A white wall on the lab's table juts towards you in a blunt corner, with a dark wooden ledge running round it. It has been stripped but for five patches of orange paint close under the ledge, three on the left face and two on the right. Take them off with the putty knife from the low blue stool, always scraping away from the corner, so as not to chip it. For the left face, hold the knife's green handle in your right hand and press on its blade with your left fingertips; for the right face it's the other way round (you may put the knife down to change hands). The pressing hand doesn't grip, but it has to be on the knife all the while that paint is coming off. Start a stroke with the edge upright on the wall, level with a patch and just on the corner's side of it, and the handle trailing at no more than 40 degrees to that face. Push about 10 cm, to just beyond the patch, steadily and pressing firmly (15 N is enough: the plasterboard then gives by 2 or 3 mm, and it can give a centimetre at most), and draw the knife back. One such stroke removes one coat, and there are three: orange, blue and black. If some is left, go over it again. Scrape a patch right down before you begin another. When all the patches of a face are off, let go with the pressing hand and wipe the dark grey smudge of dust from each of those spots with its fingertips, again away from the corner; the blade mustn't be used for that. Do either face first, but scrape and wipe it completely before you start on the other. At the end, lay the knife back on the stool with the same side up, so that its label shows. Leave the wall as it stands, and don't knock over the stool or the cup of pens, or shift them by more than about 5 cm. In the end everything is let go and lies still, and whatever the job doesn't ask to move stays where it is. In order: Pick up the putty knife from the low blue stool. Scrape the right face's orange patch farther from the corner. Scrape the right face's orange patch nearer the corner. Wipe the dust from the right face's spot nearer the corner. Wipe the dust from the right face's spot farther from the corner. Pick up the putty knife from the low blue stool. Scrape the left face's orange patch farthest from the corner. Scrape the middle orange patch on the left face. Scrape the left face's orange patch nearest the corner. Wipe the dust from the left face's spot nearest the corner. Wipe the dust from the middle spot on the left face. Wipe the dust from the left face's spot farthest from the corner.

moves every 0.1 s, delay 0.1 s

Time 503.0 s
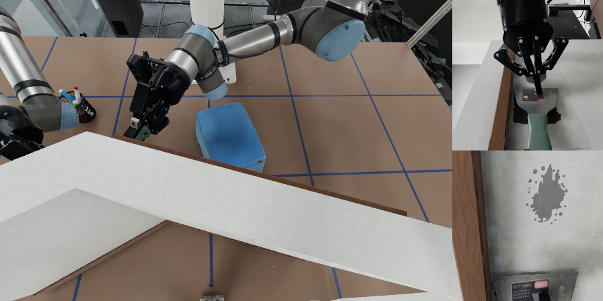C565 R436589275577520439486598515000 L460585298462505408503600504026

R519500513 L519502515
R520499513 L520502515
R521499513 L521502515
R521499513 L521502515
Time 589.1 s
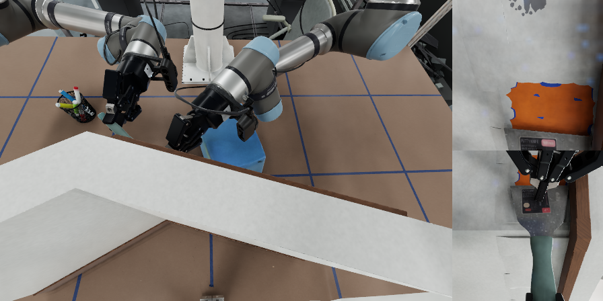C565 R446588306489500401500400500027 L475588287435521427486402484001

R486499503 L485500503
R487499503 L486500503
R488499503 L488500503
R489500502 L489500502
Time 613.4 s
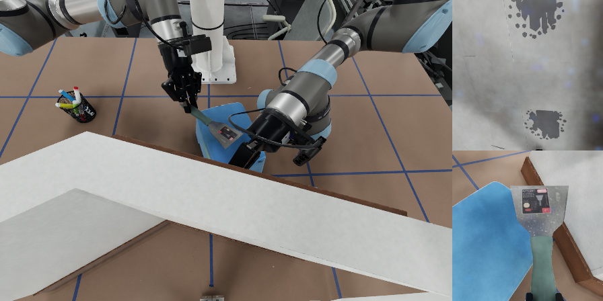C565 R483618340523579443441465427027 L505590275435521427486402484001

R521510507510500493490 L523499493
R521510507509500493490 L523499493
R521510507510500492490 L523499493
R520510506509500493490 L522499493
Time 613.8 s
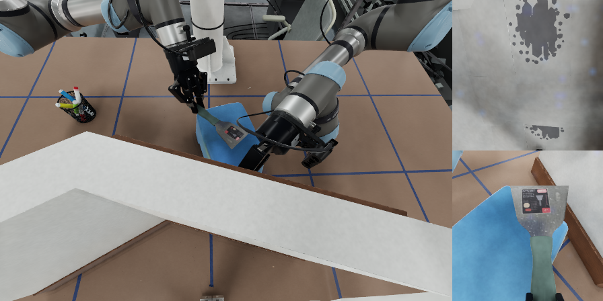C565 R488621342527582450439474425027 L509590274435521427486402484001

R520510506509500493490 L522499493
R521510507509500493490 L523499492
R521510507509500492490 L523499492
R520510507509500493490 L523499493
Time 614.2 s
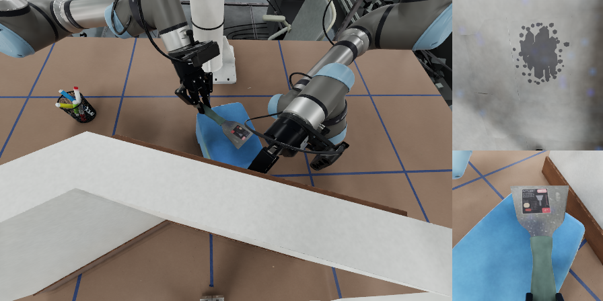C565 R493623344532584456438484423027 L513590273435521427486402484001

R518512506508500493490 L520499496
R516515505508500494490 L518499499
R515517504507500494490 L516499503
R513517503506500495490 L513498504
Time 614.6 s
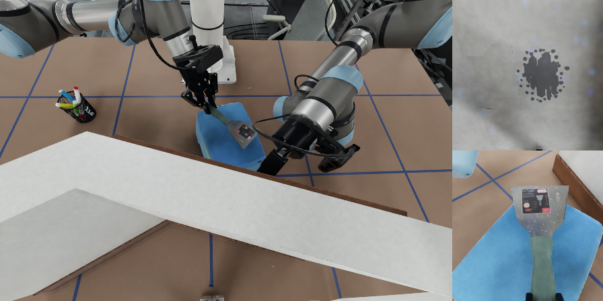C565 R497626346537585462437493422027 L518590272435521427486402484001

R510518502504500497490 L515498502
R506518501503500498490 L518498498
R504519500 L522499495
R502520500 L524498493
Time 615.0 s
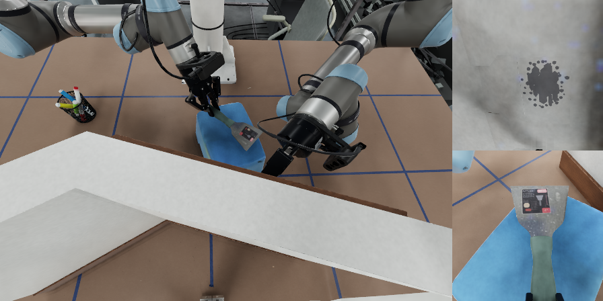C565 R500630347540585465437498422027 L521590272435521427485402484001

R501519500 L524499492
R500518500 L520500491
R500516500 L516499491
R500514500 L512499491
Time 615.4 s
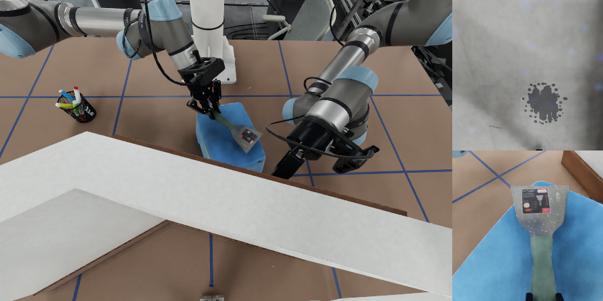C565 R500634347541585466437499422027 L525590271435521427486402484001

R500512500 L509499491
R499509500500501500525 L512498492
R499506500500501500525 L516498491
R499504500500501500525 L521498491
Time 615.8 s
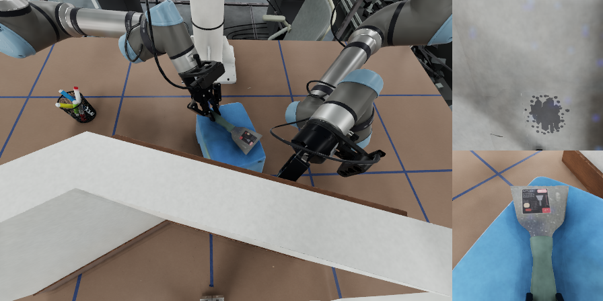C565 R500637347541585466437499422027 L527590269435521427485402484001

R499503500500500500525 L519498493
R499501500500500500518 L522498493
R500500500 L523498493
R500498500 L525498493
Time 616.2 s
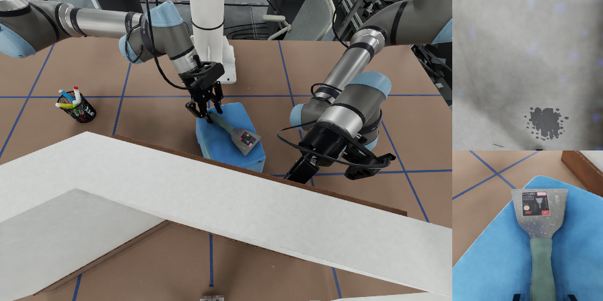C565 R500637347541585466437499423051 L531590268435521427486402484001

R500498500 L521498493
R500492500 L522498493
R500486500 L523498493
R500480500 L525498493
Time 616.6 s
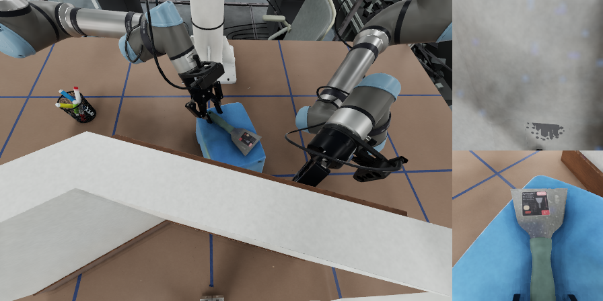C565 R500637347541585466437499423052 L535590267435521427485402484001

R500482499 L521498494
R499479499500500500537 L519498494
R498479500500500500537 L517498495
R497477501500500500537 L517498495
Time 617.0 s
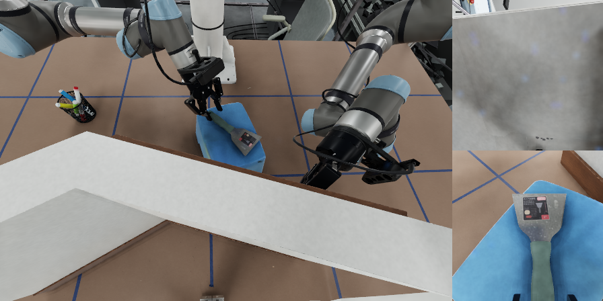C565 R500633347541585466437499423052 L540590266435521427485402484001

R497475501500500500536 L517498495
R496474502500500500521 L517499495
R496475502500500500506 L516499495
R495475503 L514498497
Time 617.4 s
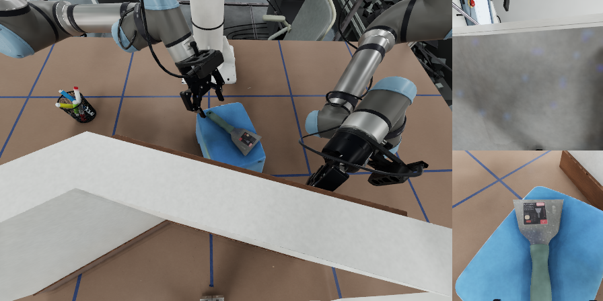C565 R499629348540585466437499423088 L542590265435521427485402484001

R495475503 L512498499
R494475504 L511498501
R493475504 L511499502
R492476505 L509498503
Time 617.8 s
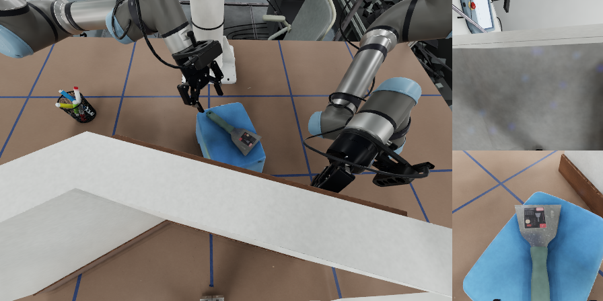C565 R498623349540585466437499423088 L545590265435521427485402484001

R491476505 L508498504
R492479504 L507498504
R494485503 L505498508
R496490501 L502499513
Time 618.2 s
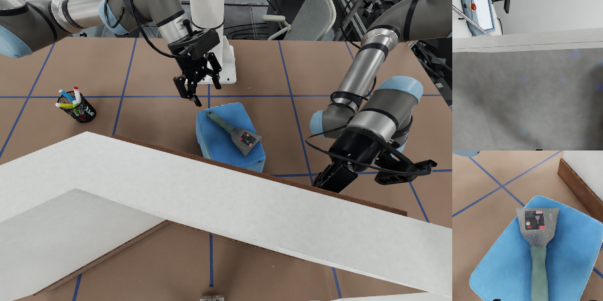C565 R496617350541585466437499423088 L546590266435521427486402484001

R497494500 L500499518
R498496500 L497500522
R499497499 L495500524
R499498499 L495500525
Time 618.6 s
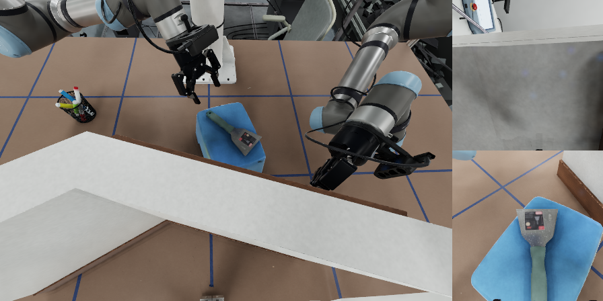C565 R496616351541585466437499423088 L546590269435521427486402484001

L495500525
L496500523
L494500522500500501521
L492500522500500501521
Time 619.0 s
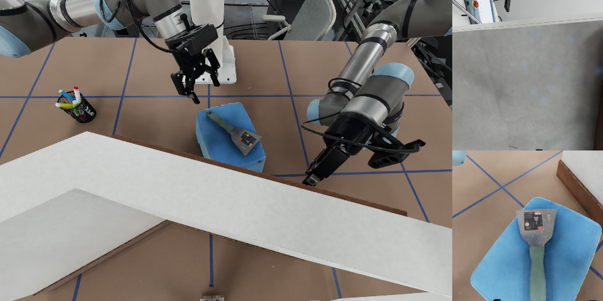C565 R495615351540585466437499423088 L545590275435521427486402484001

L491500522500500501521
L489500522500500500521
L489500522500500500508
L488500522
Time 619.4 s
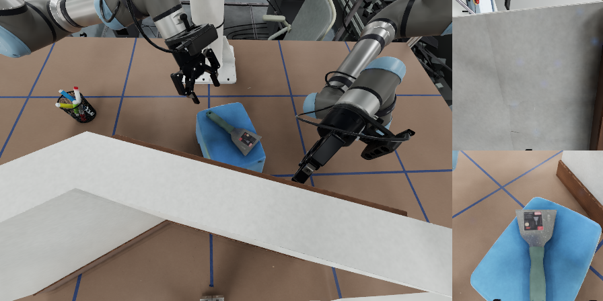C565 R495615351540585466437499423088 L543590280435521427486402484022

L488500522
L489500522
L492500517
L491500516500500500540
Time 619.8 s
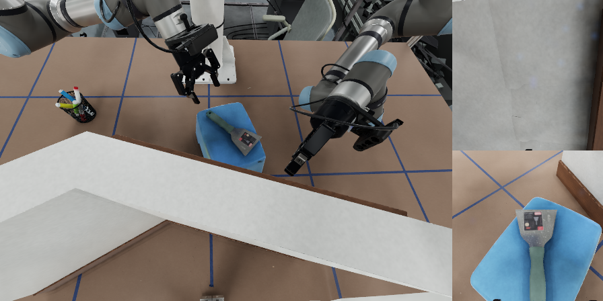C565 R496615351540585466437499423088 L540590285435521427486402484022

L491500514500500500540
L490500513500500500540
L490500513500500500540
L490500512500500500540
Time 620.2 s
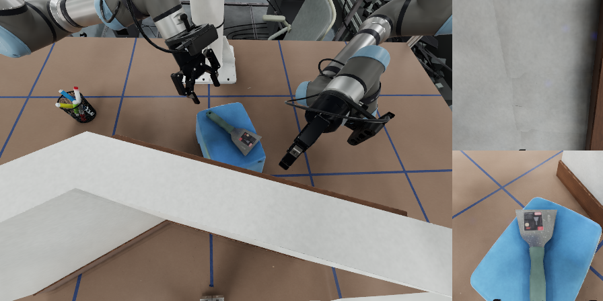C565 R496615351540585466437499423088 L537590288435521427486402484043

L491500511500500500537
L491500510500500500525
L492500509500500500525
L493500509500500500515
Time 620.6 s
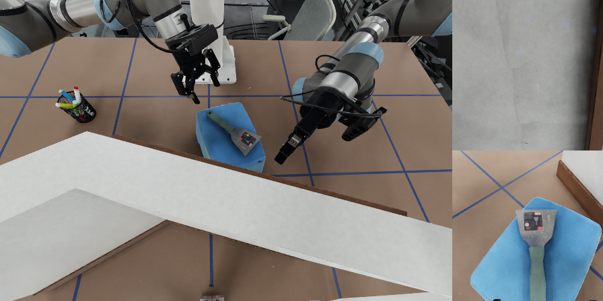C565 R496615351540585466437499423088 L535590291435521427486402484079

L494500508
L495500507
L496500507
L496500506
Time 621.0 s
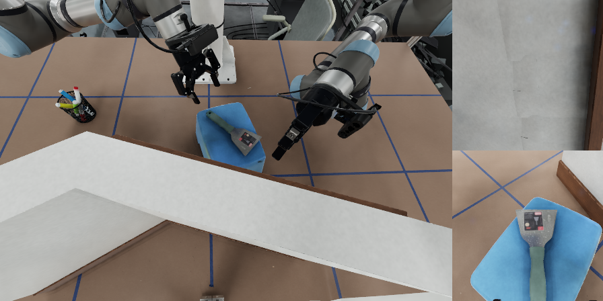C565 R496615351541585466437499423088 L533590292435521427486402484087

L497500506
L497500505
L497499504
L497499504
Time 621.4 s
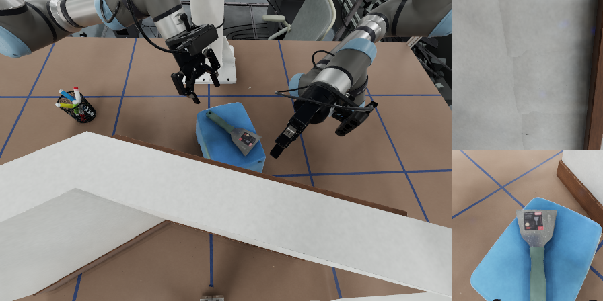C565 R496615351541585466437499423088 L532590294435521427486402484087

L498499504
L498500504
L498500504
L498500504
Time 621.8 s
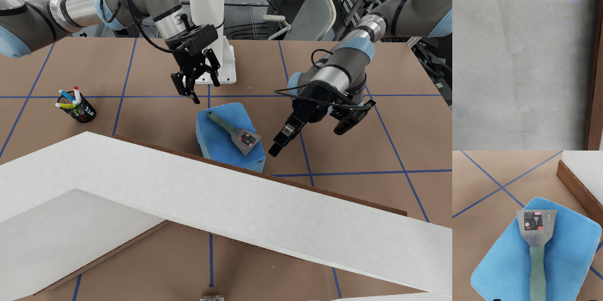C565 R496615351540585466437499423088 L531590294435521427486402484087

L498500504
L498500504
L498500504
L498500504
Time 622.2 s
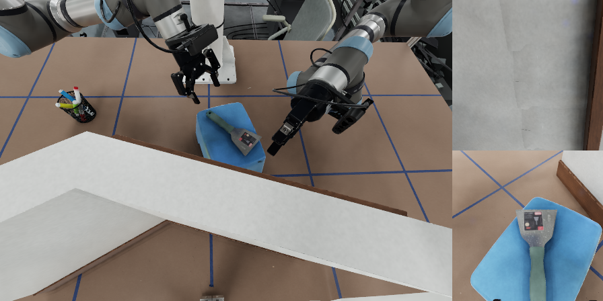C565 R496615351540585466437499423088 L530590295435521427486402484087

L499500503
L499500502
hold
hold
